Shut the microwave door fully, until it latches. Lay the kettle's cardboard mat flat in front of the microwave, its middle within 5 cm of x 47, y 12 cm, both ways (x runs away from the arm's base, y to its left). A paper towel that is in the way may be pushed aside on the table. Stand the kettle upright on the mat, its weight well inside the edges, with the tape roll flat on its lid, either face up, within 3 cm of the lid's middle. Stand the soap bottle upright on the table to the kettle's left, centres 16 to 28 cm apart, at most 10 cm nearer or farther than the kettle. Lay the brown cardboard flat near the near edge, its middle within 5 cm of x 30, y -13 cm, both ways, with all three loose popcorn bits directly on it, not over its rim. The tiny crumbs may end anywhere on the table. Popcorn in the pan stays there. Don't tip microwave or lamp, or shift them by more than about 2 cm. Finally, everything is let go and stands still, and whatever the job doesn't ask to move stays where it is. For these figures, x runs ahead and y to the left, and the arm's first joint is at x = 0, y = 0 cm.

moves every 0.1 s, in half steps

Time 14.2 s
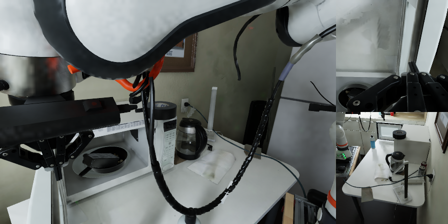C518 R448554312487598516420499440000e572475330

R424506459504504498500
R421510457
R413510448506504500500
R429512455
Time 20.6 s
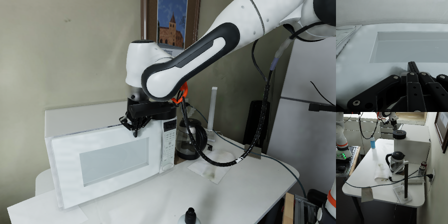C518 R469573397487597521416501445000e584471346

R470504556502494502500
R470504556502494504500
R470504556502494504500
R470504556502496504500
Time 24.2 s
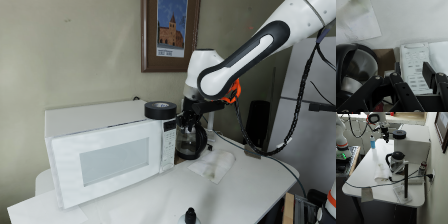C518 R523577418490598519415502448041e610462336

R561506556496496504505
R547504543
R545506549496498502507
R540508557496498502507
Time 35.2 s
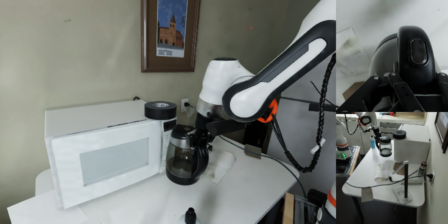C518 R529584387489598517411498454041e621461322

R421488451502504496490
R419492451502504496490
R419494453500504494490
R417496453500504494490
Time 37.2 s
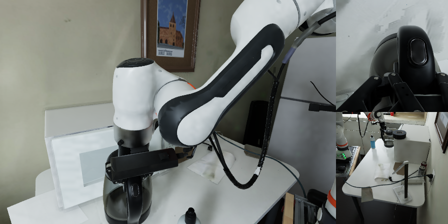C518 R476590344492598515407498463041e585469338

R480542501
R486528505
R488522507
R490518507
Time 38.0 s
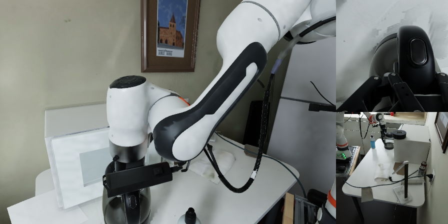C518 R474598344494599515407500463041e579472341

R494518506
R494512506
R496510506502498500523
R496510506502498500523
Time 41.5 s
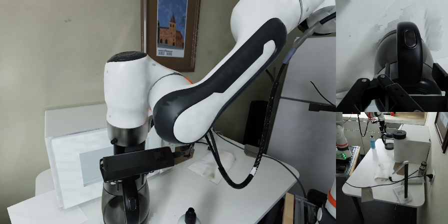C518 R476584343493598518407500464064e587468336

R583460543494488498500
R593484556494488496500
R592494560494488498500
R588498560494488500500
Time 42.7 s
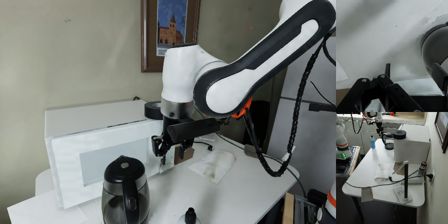C518 R506579365497599513410503456064e610461326

R553500546496490506500
R553502549498490506500
R555506554498490506500
R562508562498488504500
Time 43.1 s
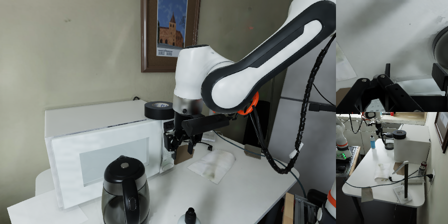C518 R515579372497599512412503453064e615461324

R547508549498490504500
R545510555498490504500
R544514559498490506500
R552520569496488506500
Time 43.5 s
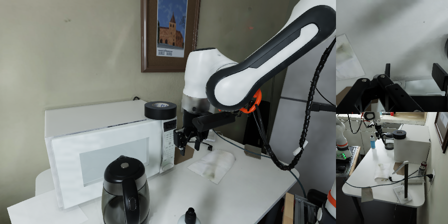C518 R522580380498599510413503450064e617460324

R541518555498490506500
R538522561498490504500
R534526562498490504500
R537532575498488504500
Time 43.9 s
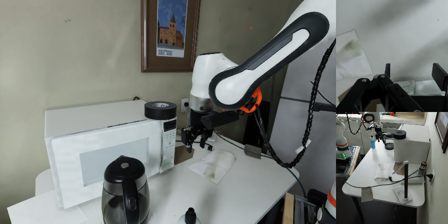C518 R529583389498600509415503448064e618460326

R526530560498490504500
R524540566498490504500
R519546571498490502500
R521554582496488502500
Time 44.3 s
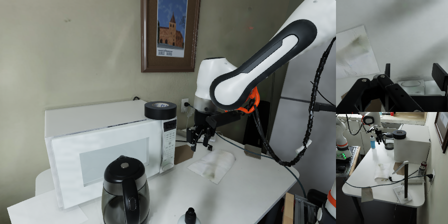C518 R535586397497600507416502445064e616460329

R514546569498490502500
R507550575498490502500
R501554580498488502500
R502560592498488502500
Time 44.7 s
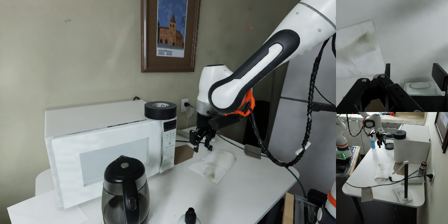C518 R538592405498600506418501442064e612461335

R499550578498490500500
R495558580498490500500
R491562582498490502500
R490570592498490502500
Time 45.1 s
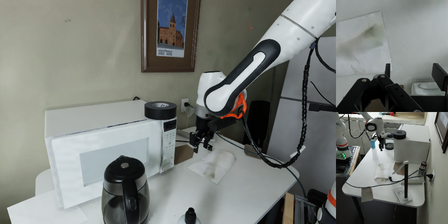C518 R540598414498600505420502440064e607463342

R491558576498492502500
R491564580498492502505
R489566581498490502505
R488572591498490502500
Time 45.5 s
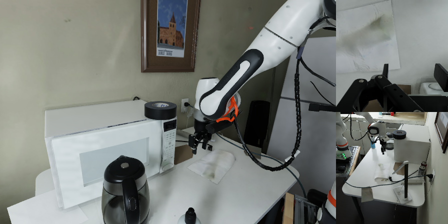C518 R540605423499600503422502437069e601467351

R489560575500492502500
R491566580500492502500
R491570582498490502500
R492576590498490502500
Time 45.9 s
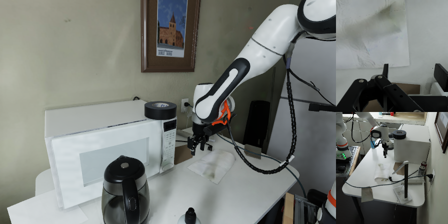C518 R541612431500600502424502435069e596471359

R491564576498492504500
R491570578498492504500
R491572582500492504500
R490574586500490504500
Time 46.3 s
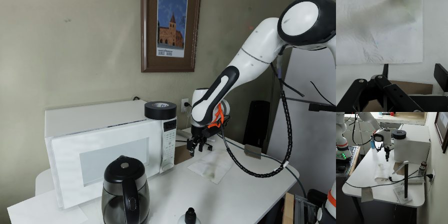C518 R541619440501600501426501433069e592477367

R489566573500492504500
R490562567500492504500
R490558559498494504500
R488552555498494504500
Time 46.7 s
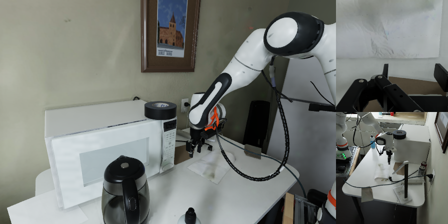C518 R541626448501600501427502432069e589483373

R491548550498494504500
R491544542498494504500
R494538536498494504500
R494536530498496504500
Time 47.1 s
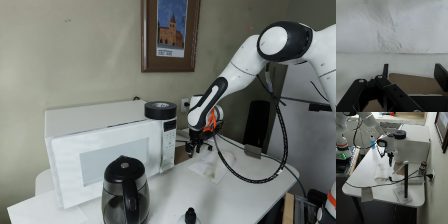C518 R541629453501600501428502430069e588487377

R494532528498496504500
R494532526498496504500
R494532526496496504500
R495530522496496504500
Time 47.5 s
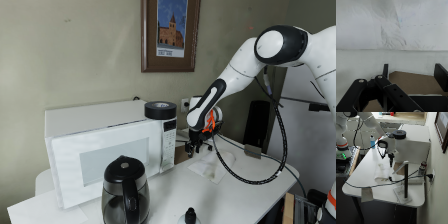C518 R541631455501600501429502430069e587488379

R495526516496496504500
R495524512
R493520508
R493520508
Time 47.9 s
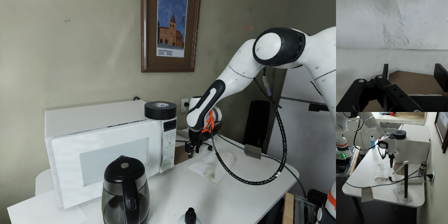C518 R541632456501600501429502430069e587490380

R494518506
R496518506
R498514506
R498508504
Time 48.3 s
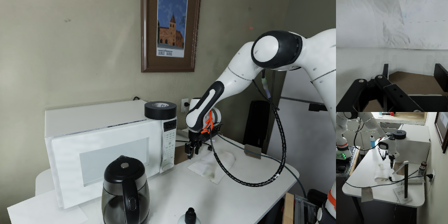C518 R541634457500600499430499429069e587491381

hold
hold
R500496498
R502496498
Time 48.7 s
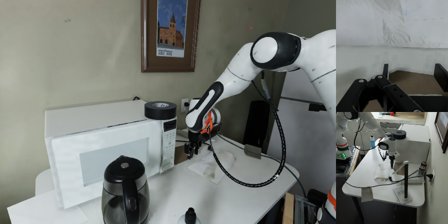C518 R540635457500600499430499429069e587492382

R502496498
R502496498
R502496498
R502496498
R502496498
R502496498
R502496498
R502496498
R502496496
R502496496
R502498496
R504498496
R504500496
R504500496
R504520496
R504538498
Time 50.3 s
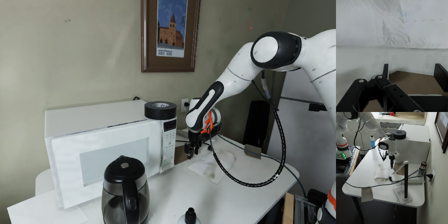C518 R540635456500600499430499429069e587492382

R504544500
R500546506
R499544508
R499542510
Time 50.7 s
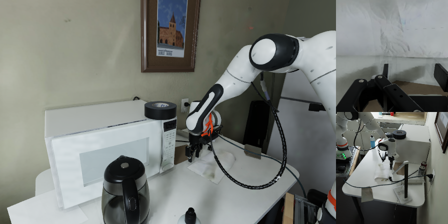C518 R542638455501600497430499429069e587493383

R503534508
R510526505
R516520493506494502500
R521516481506488502500
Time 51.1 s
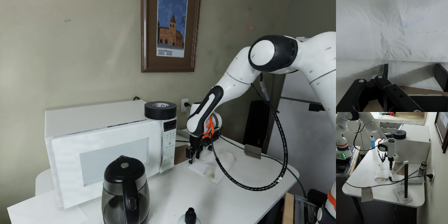C518 R543640454500600498430499428069e587493383

R532516468504480500500
R541516455502476500500
R546516447502472500500
R550516445502470500500
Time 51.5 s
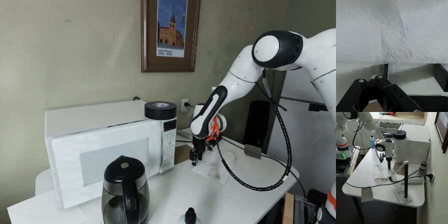C518 R547640449500600499438500422069e588491381

R550516443500470500500
R550514443500468500500
R550514445500468500500
R549514447502468502500
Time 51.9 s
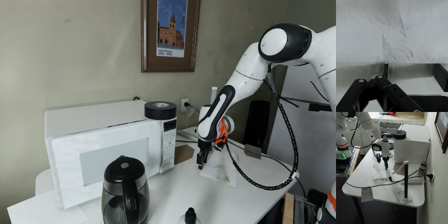C518 R553640443501600499449500414069e592487379

R547514453502470502500
R543514457502472502500
R536514464500476502500
R526514474500482502500
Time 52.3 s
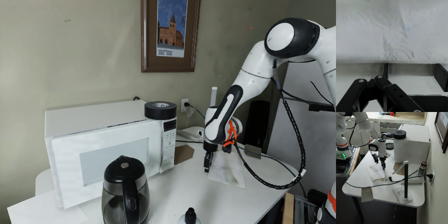C518 R559640437501600499459499409069e595484378

R519514479502484502500
R517514483502486502500
R515514483502486502500
R517514483500486502500
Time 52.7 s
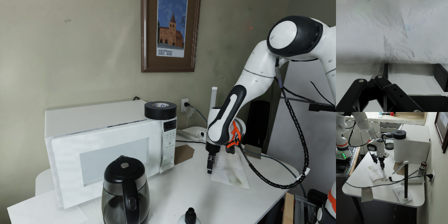C518 R562640435501600499463500407069e597483378

R517514483500486502500
R517514485500486502500
R513514489502490502500
R509514491502492502500
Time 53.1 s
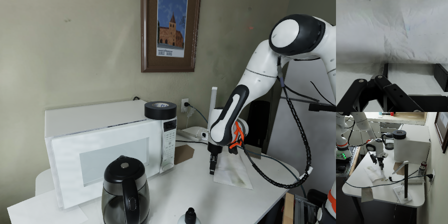C518 R564640434501600499467499406069e598482377

R504514494502494502500
R502514496
R502514496
R500514496
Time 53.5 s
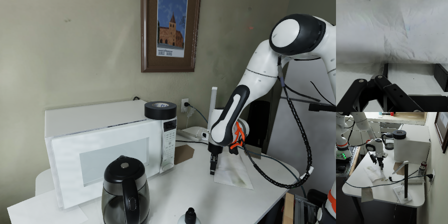C518 R564640434501600499468500405069e598482377

R500514496
R502514496
R502514496
R502514496
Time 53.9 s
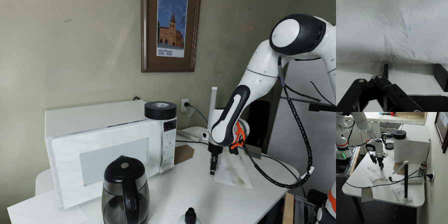C518 R564640434500600500468500405069e598482377

R502514496
R502514496
R488486503
R473458510
R460454524500482500500
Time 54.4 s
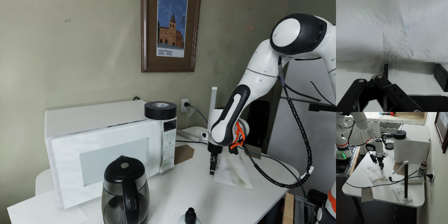C518 R563639433500600499469500405069e599482377

R451450539500466500500
R446462557500454500500
R444478567502446500500
R443492573502444500500
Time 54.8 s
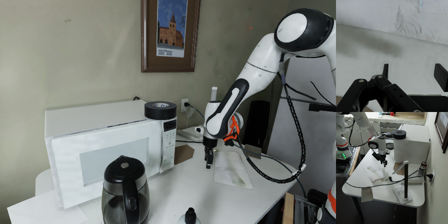C518 R556633438501600500490500400069e599480376

R439502576500444502500
R437512578500444502500
R435516580500444502500
R433518580500442502500
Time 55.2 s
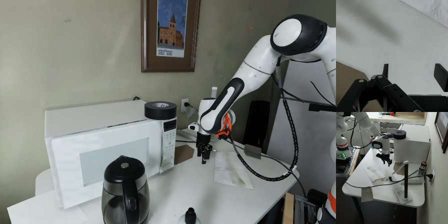C518 R549632445500600500519500402069e599484380

R431516580500442502500
R431516582500442502500
R431514582500444502500
R431516582500444502495
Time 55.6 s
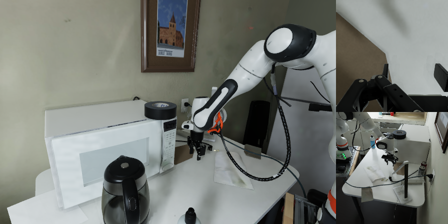C518 R542632453500600500546500411069e598489385

R431516582500444502495
R431516582500444502495
R431516582500444502500
R431516582500444502500
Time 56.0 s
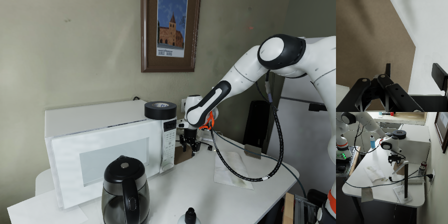C518 R534632461501600500569499428063e597496390

R431516582500444502500
R446516567500462502500
R450518563500464502500
R454518559500466502500
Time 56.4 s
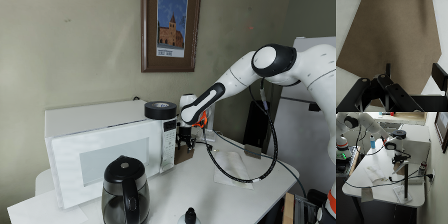C518 R528632468501600500584499445063e595503393

R454516557500466502500
R461514548500476502500
R465514542500480502500
R467514538500482502500
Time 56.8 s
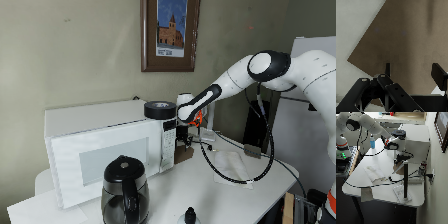C518 R524633472501600499590499457063e594508396

R470512536500482502500
R470512536502484502500
R470512536502484502500
R470514534502484500500
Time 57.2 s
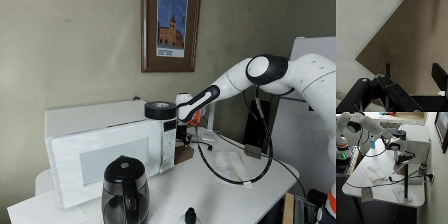C518 R522633475500600499593500464063e593511397

R472514532500486500500
R474514526500490500500
R478512525
R483512521
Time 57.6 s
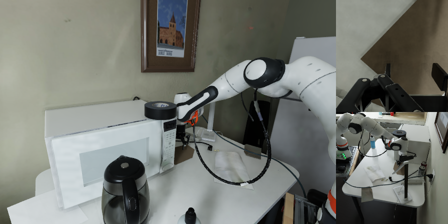C518 R520633477500600499595499469063e592514397

R487512519
R487512517
R487510515
R489508515
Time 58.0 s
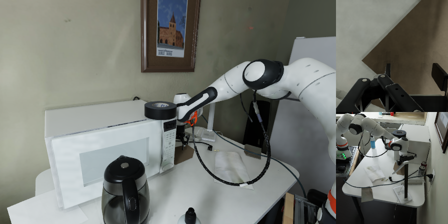C518 R519634477500600499595499470063e591515398

R491504513
R495500510
R498498506
R500496502
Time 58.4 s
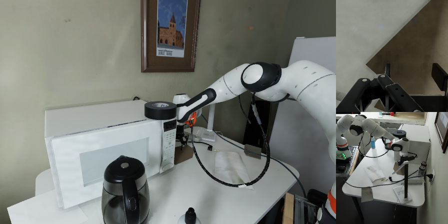C518 R518635479500600499595500470063e590518398

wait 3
R502498496
hold
R502498496
hold
R502498496
R502498496
R502498498
R502498498
R502498498
R502498498
hold
R506506494
R508514493
R510522493
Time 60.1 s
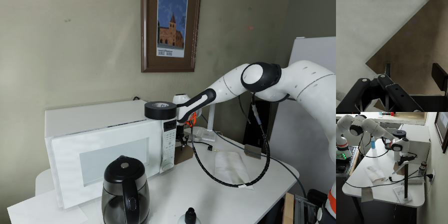C518 R518635478500600498595499470063e590518398

R510528497502502500500
R510528503
R508530507
R503532510504504502500
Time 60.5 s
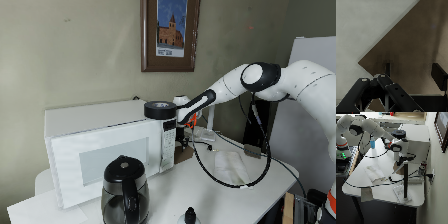C518 R520638476502600498595498470063e591518398

R499534512504504504500
R497536512506504504500
R495538514506504504500
R495544514506504504500
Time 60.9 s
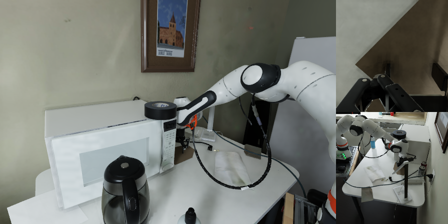C518 R520639476501600498595498470063e591518399

R495550514504504504500
R495556514504504504500
R495562514504504504500
R495570514504504504500
R495574514504504504500
R495580514504504504500
R495584514504504504500
R495586514504504504500
R495590514504504504500
R495592514504504504500
R495594514504504504500
R495596514504504504500
R495598512504504504500
R497596510504504504500
R500594506504504504500
R504590502504504504500
R506586498504504504500
R508582495504504504500
R511578491504504504500
R513574487504504502500
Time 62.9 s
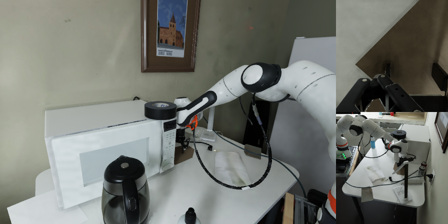C518 R520639476501600499596499471063e591518399

R515570483
R517566479
R522564475
R524564471
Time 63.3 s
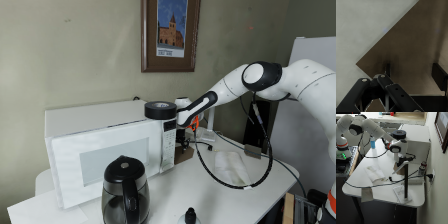C518 R520639476500600501596500471063e591517398

R526562468
R528562464
R531562460496506500500
R533562456494506500500
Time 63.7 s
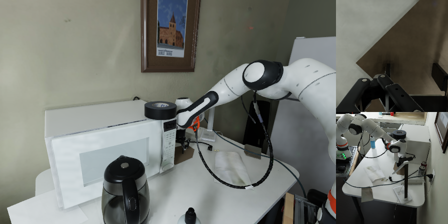C518 R520639476499600503596502471063e592515398

R537562452494506498500
R539562450494506498500
R539566448492506497500
R539564448492506497500
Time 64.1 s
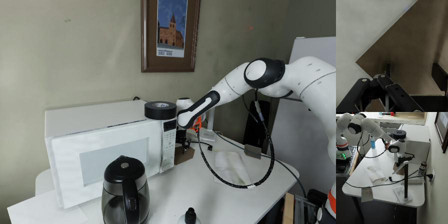C518 R521639475498600503596503472063e593514398

R540566446492506495500
R540568446492508495500
R542566447492508495500
R542566445492508497500
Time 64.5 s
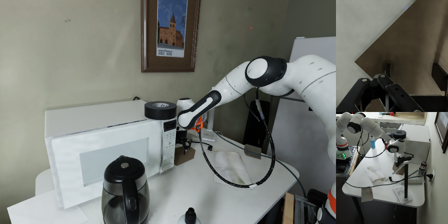C518 R522639473498600503596502472063e593512397

R542566445492506497500
R542564445492506497500
R542566445492506495500
R542568443490508495500
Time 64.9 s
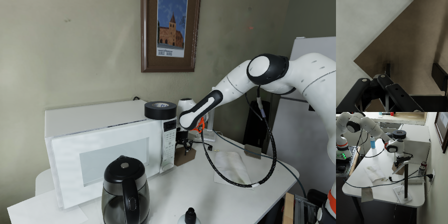C518 R524639472498600504596503472063e594510397

R542566445490508495500
R542568445490508497500
R542566443492506497500
R542564443492506497500
